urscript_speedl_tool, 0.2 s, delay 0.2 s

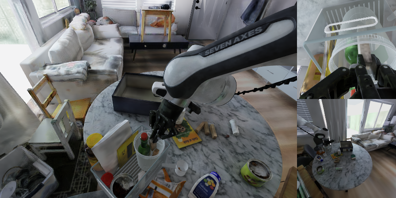R 43 443 319, -35 91 -22, 60 3 -80, 15. Camera 591, 3 63 78, 100 -5 0

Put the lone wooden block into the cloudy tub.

speedl(in_tool([0.008, 0.005, 0.020, 0.00, 0.00, 0.00]), a=5)
rq_move(255)
